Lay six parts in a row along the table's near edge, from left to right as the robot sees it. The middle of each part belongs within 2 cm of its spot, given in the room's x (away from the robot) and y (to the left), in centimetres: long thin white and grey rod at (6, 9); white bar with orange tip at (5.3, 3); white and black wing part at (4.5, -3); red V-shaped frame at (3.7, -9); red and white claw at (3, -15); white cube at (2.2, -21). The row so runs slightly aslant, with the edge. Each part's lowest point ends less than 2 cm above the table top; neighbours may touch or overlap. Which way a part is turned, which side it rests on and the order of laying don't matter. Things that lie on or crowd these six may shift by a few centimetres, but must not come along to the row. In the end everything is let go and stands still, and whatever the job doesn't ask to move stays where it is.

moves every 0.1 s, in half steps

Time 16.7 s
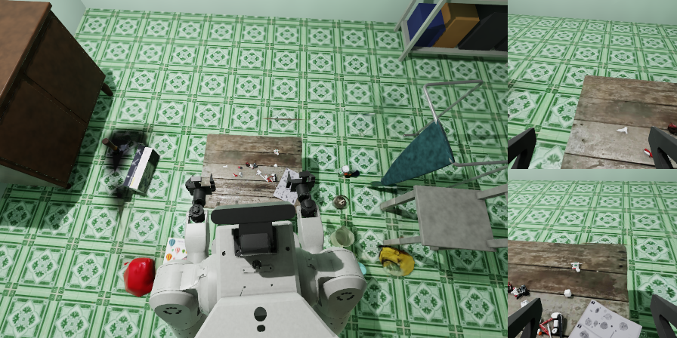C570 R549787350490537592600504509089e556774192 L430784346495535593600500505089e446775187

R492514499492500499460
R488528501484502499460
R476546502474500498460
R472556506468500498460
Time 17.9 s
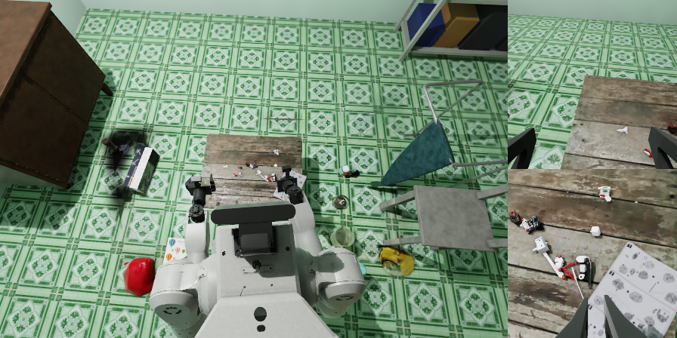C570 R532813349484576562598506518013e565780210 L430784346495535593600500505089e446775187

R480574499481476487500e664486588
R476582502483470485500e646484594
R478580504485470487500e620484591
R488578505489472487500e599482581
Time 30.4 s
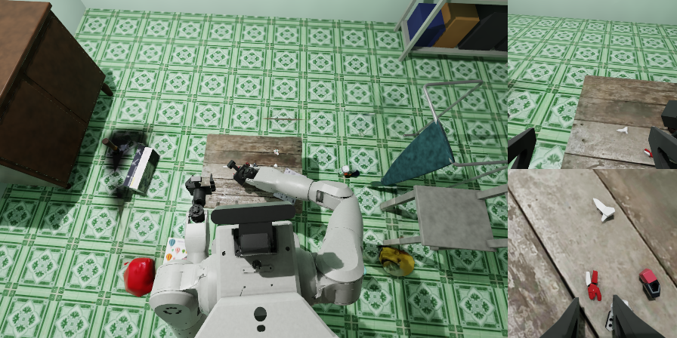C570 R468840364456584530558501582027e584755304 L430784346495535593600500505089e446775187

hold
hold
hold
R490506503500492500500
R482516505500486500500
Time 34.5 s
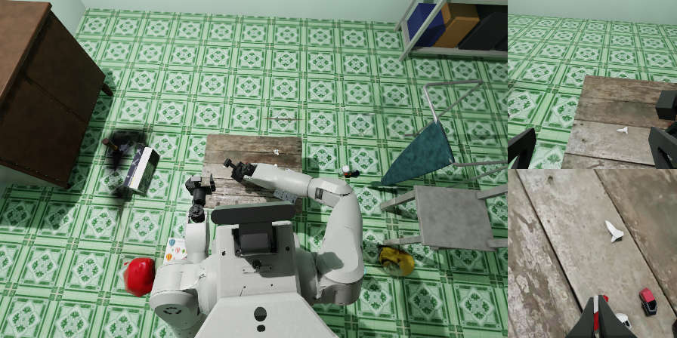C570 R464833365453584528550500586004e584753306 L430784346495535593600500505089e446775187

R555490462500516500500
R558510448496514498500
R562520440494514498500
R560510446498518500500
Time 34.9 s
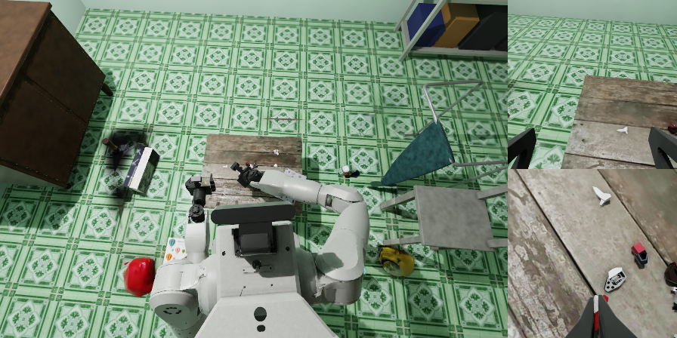C570 R474833358457584532559500581004e592755300 L430784346495535593600500505089e446775187

R560502450500520502500
R564506448498520500500e556502452
R566510444496520500500e556500450
R562504448498520500500
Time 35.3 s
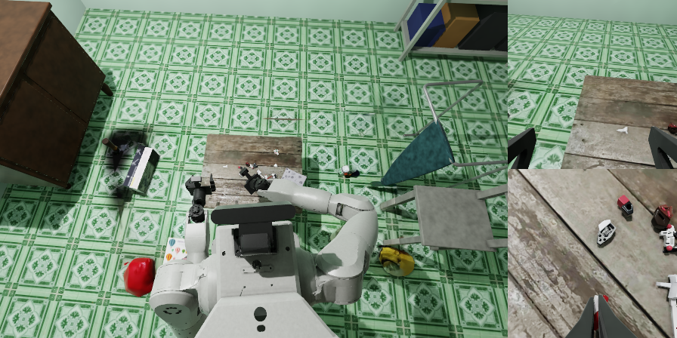C570 R487832349462584539571500570004e604756289 L430784346495535593600500505089e446775187

R562504448500520500500
R562506444498520500500
R562508444498520500500
R564510448498520500500
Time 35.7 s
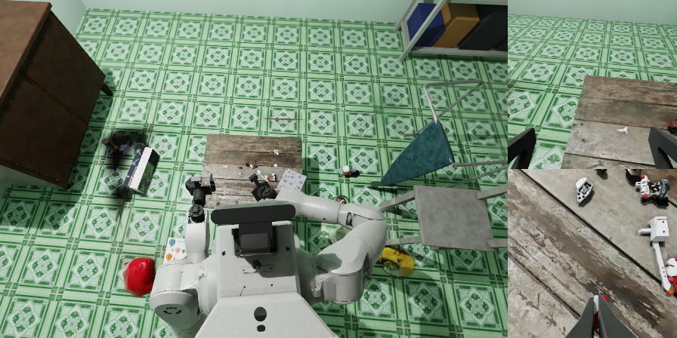C570 R498832340468584544581500559004e612756278 L430784346495535593600500505089e446775187

R562512448498518502500
R557514452498516500500e536498438
R538512469498510500500e521502453
R522524475498506500500
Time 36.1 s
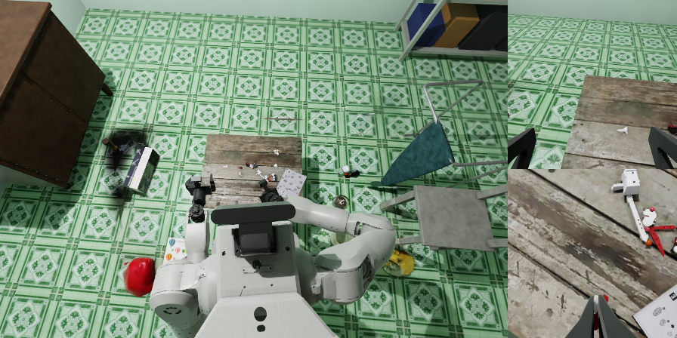C570 R509835333473585546586501550004e619755269 L430784346495535593600500505089e446775187

R512536477498504500500
R507530490502504500500
R507528490500504500500
R505520492
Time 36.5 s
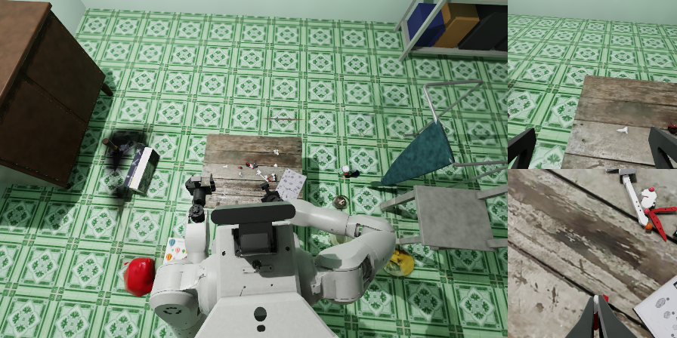C570 R511839332474584547588500548004e619756267 L430784346495535593600500505089e446775187

R500512496e495512482
R498512496e491514481
R497518492
R495522488
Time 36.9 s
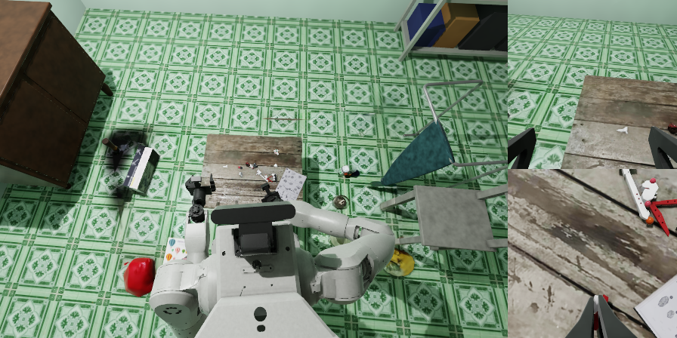C570 R512842332475584547588500547004e618757264 L430784346495535593600500505089e446775187

R496518496
R496512500
R494508498502500500514
R494504498500500500512
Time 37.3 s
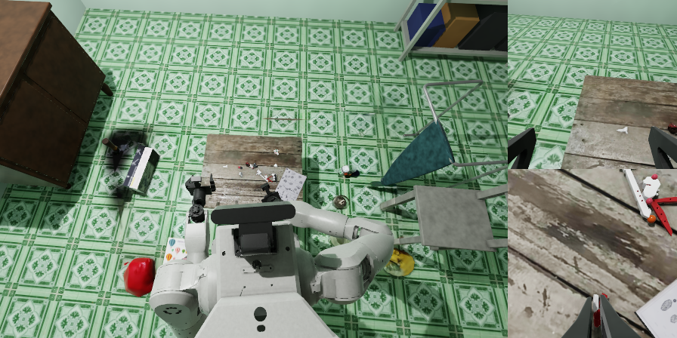C570 R512844332475584548588500547011e617758264 L430784346495535593600500505089e446775187

R494502496500500500508
R496502496
R496502496
R496502496
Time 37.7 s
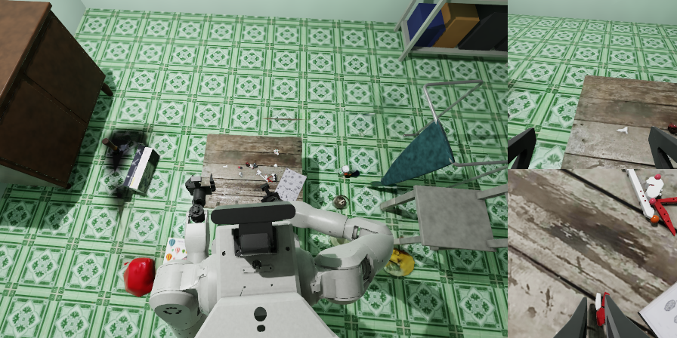C570 R511844332474584548588500547015e617758264 L430784346495535593600500505089e446775187

R496502498
hold
hold
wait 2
R500484500
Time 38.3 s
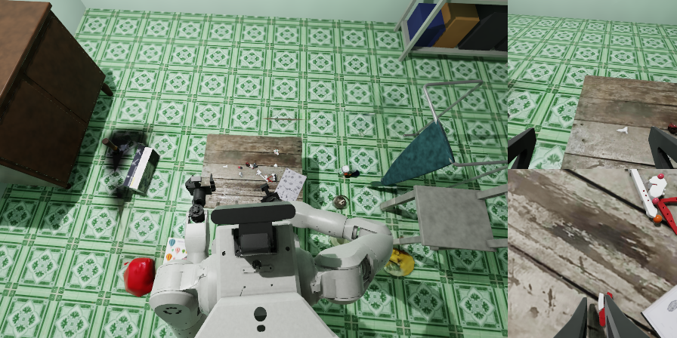C570 R511844332474584548588500547015e617758264 L430784346495535593600500505089e446775187

R500468500
R509444515500508500521
R516428531500516502521
R534446557502522500513e503502486
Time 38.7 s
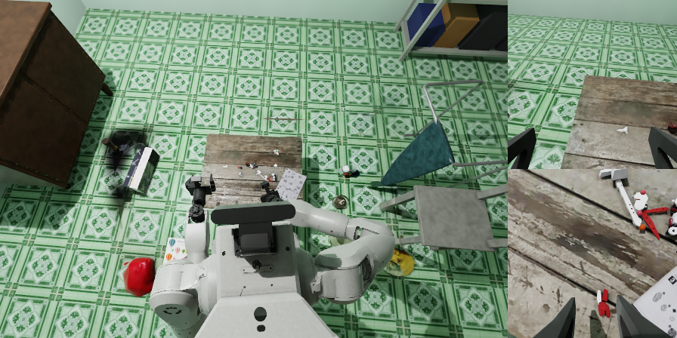C570 R512834334477584548591501541034e618758264 L430784346495535593600500505089e446775187

R538474563502524500500e493512483
R536490561500524500500
R527504542496520500500
R526500552498522502500
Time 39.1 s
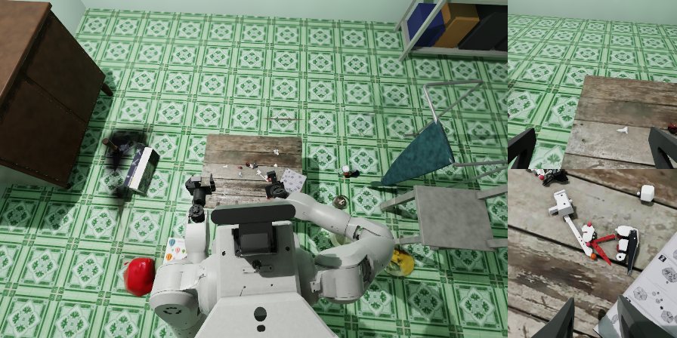C570 R519832346486584552596500526035e617759263 L430784346495535593600500505089e446775187

R532492564502522500500e476520494
R521496542502514500500e481518489
R510508527500508500500
R505524514496506500500
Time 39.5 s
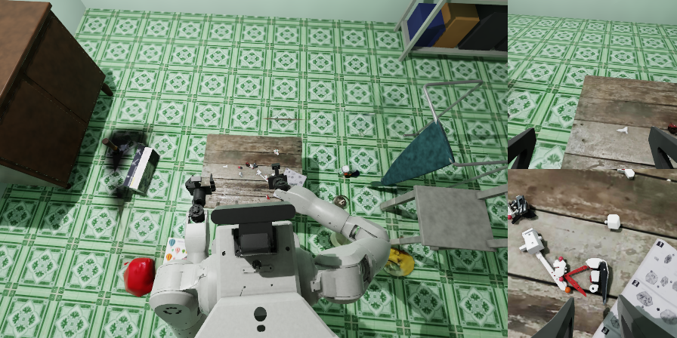C570 R524830356491583555599500517035e614761263 L430784346495535593600500505089e446775187

R511522521498508500500
R510512525500508502500e478516492
R508506525500508502500e479518488
R503510516
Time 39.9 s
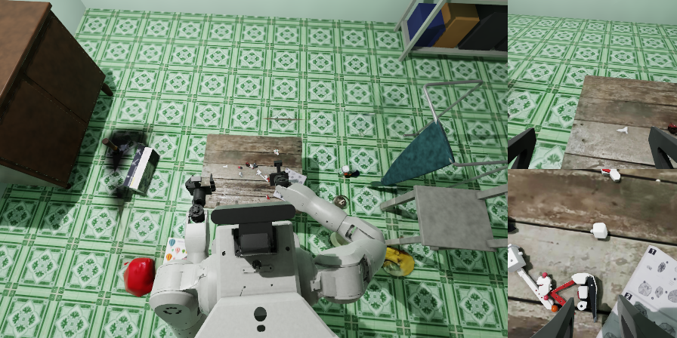C570 R527833361494584555599500510035e610764262 L430784346495535593600500505089e446775187

R496520498
R496520498
R500514504
R499512508e485512487
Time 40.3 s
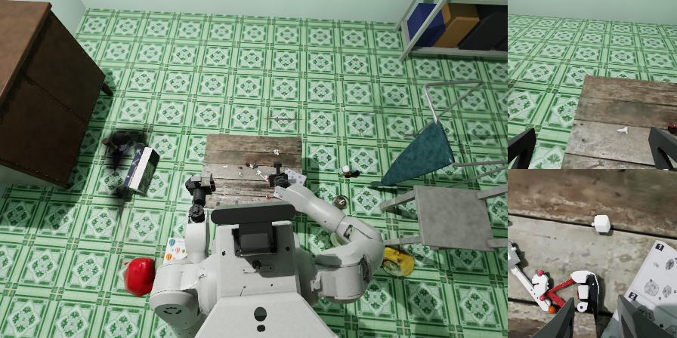C570 R526837361495584554599500511035e608765262 L430784346495535593600500505089e446775187

R498508506e485514485
R494506498
R496502496
hold
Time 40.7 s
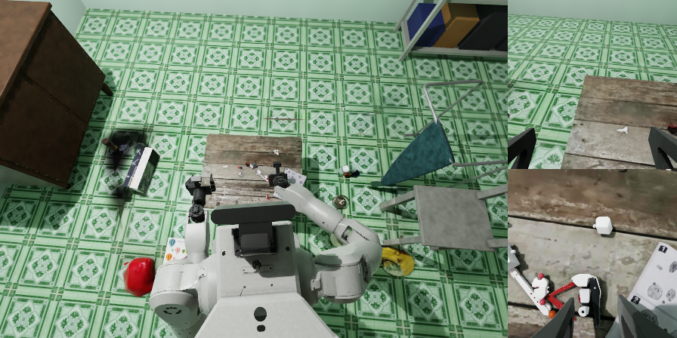C570 R526838361494584554599500510035e606767260 L430784346495535593600500505089e446775187

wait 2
R494510498
R488522495
R490530499
R490534501
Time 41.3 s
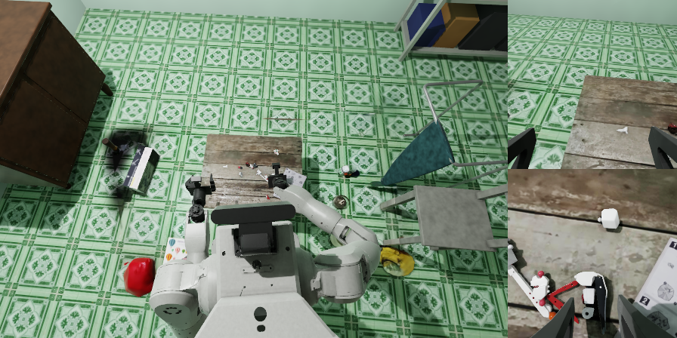C570 R525842360494584553599500511035e605768260 L430784346495535593600500505089e446775187

R497526508e477516488
R501522508e477516484
R496516502
R494514496
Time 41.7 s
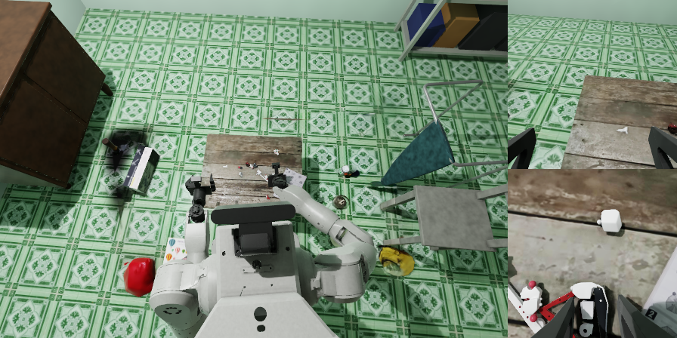C570 R525845362494584554599500510035e601770259 L430784346495535593600500505089e446775187

R496506498500498500495
R500502500502500500495
R500500502500500500491
R500500500500500500491
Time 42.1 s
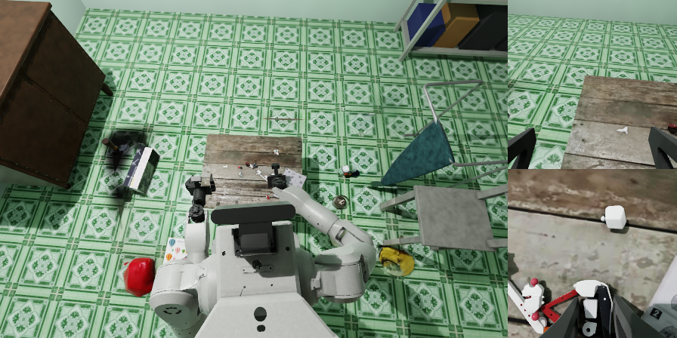C570 R524846362494584554599500511026e601770259 L430784346495535593600500505089e446775187

R502500500500500500491
R502500500500500500491
R500500500500500500491
R500500502500500500491
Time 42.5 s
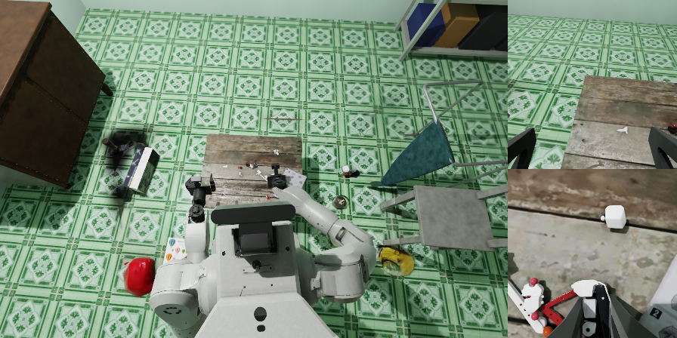C570 R524846362494584554599500511021e601770259 L430784346495535593600500505089e446775187

R500500500500500500495
R500500500500500500495
R500494500500500500495
R500486500500500500505
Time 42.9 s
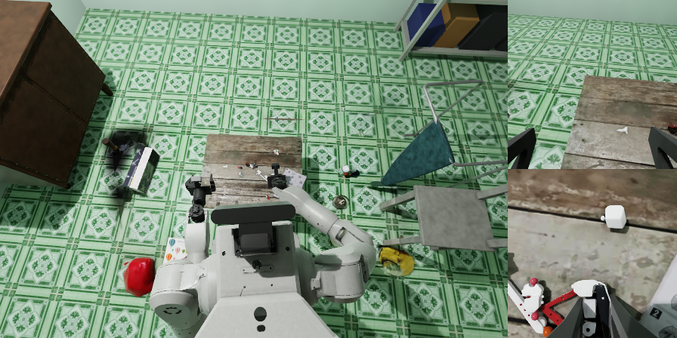C570 R524846362494584554599500511021e601770258 L430784346495535593600500505089e446775187

R500474500e495506484
R496462500e493508479
R500458498
R496458496
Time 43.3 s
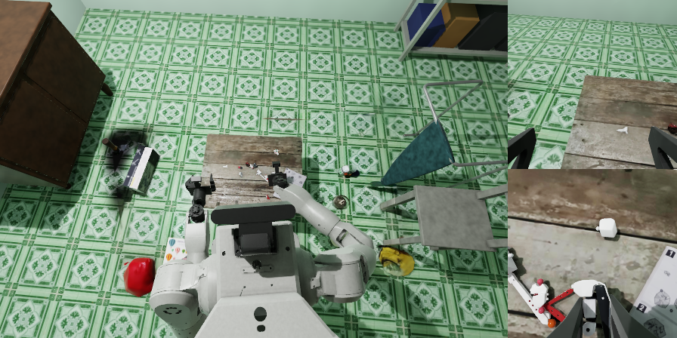C570 R524839362494584554599500511021e601771256 L430784346495535593600500505089e446775187

R496470498
R500488500e495504490
Re493506491
hold
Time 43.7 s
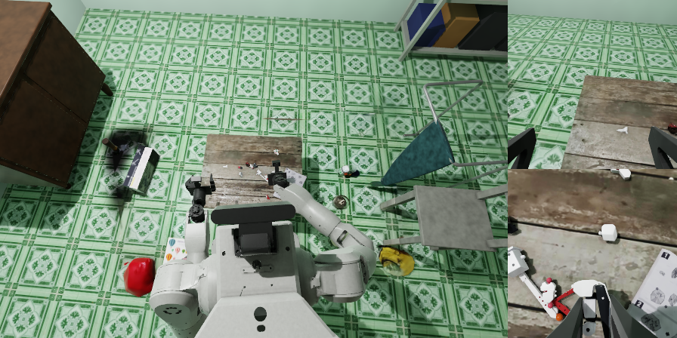C570 R525836362493584554599501511021e601771255 L430784346495535593600500505089e446775187

hold
R496500498
hold
hold
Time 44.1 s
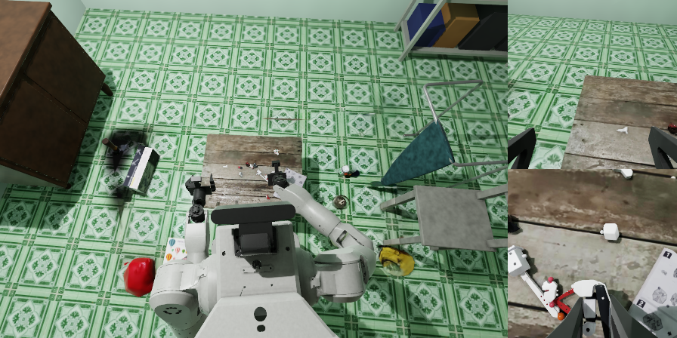C570 R524836362493584554599501511021e601771255 L430784346495535593600500505089e446775187

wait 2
R492488495500496500500
R485474489500492500500
R464476475502486500500
R444486464502480500500
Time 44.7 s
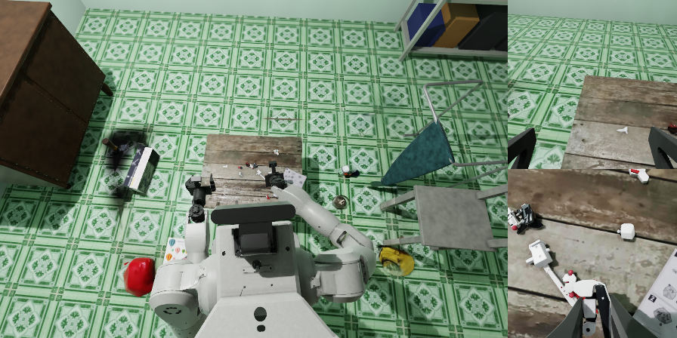C570 R518833359489584554598501518021e601771255 L430784346495535593600500505089e446775187

R443496460500480500500e485510487
R444496464500480500500e485510489
R444494466500480500500
R431500455498474500500
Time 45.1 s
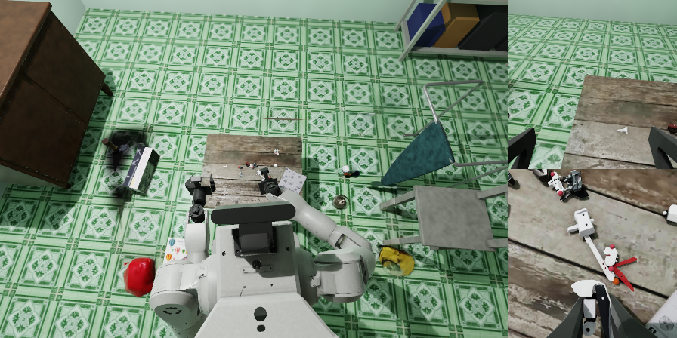C570 R508835348483585550595500533021e600772253 L430784346495535593600500505089e446775187

R456496475500484502500
R461490485502486502500
R453492479502480500500
R436494465502474500500
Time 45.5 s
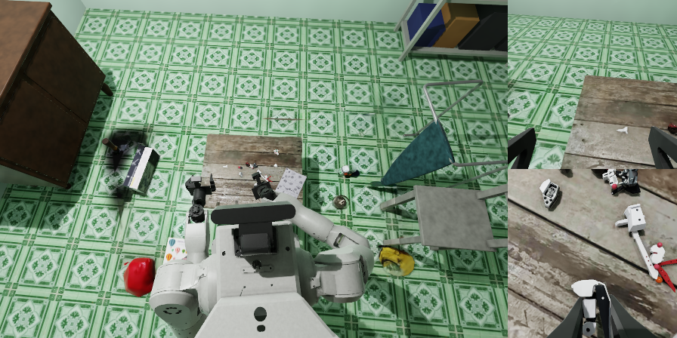C570 R498834343476585548589500545021e598772254 L430784346495535593600500505089e446775187

R460496475500484500500
R463498481502486500500
R450502474502482500500
R440504468500480500500e492496533
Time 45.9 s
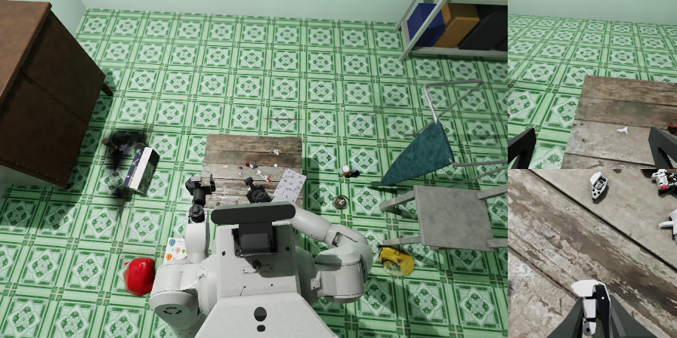C570 R489835336470585544583500556021e597772257 L430784346495535593600500505089e446775187

R456502477500486502500e496494534
R478512498502492500500
R493522510504496500500
R492530503502494500500
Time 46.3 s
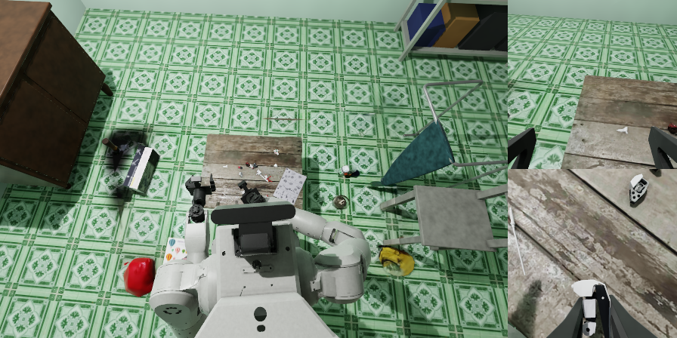C570 R482837334466584543579501561021e595772261 L430784346495535593600500505089e446775187

R490528493500494500500e500494522
R494522498e500494522
R498512502500498500500
R501506512
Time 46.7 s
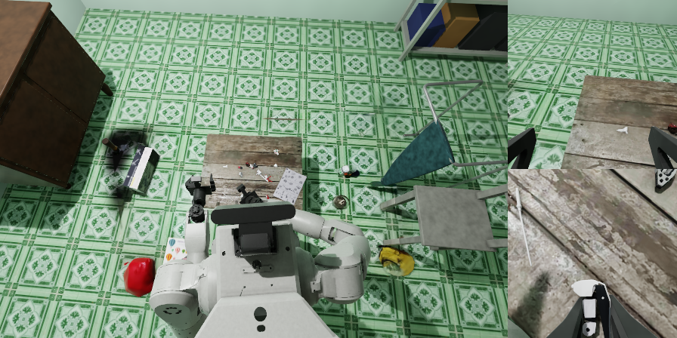C570 R480842330465584541577501564021e595772263 L430784346495535593600500505089e446775187

R503508512
R502514506
R502516504
R502512504e501496514
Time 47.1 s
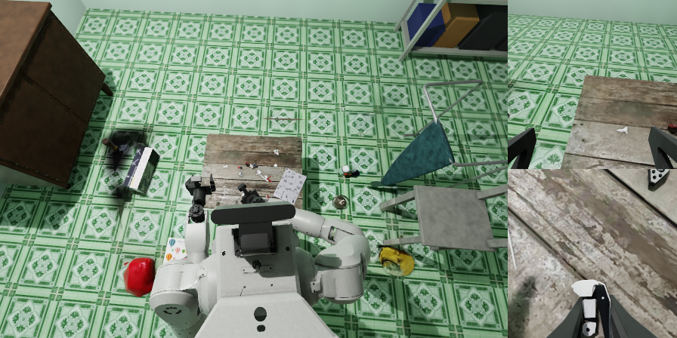C570 R482845332465584541577501564021e595772264 L430784346495535593600500505089e446775187

R502508502500500500514e503494514
R504500506500500500512
R503496508502500500508
R503498508
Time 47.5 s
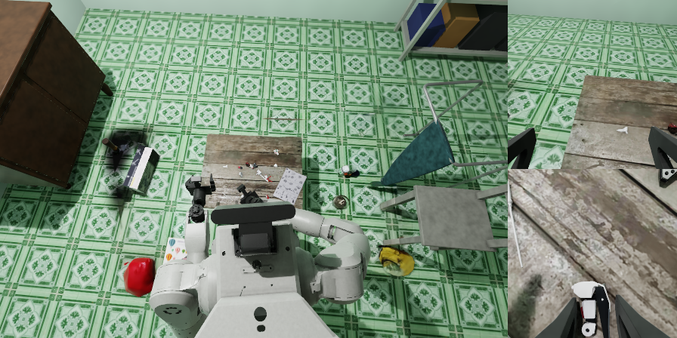C570 R481846331465584540576501564032e595771265 L430784346495535593600500505089e446775187

R502498506
R502498506
hold
hold
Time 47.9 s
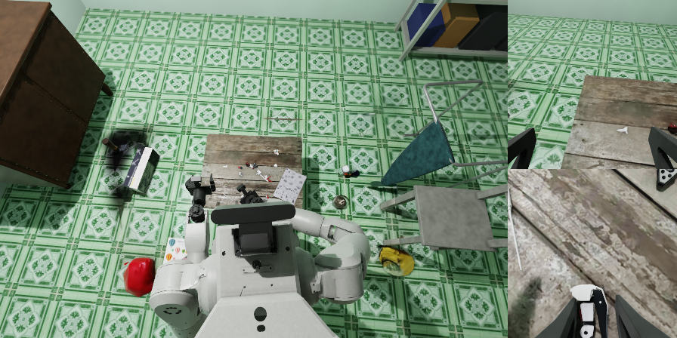C570 R480845331464584541577501564032e595771266 L430784346495535593600500505089e446775187

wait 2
R500482500
R500464500
R516438507500498500495
R533424516500498500495
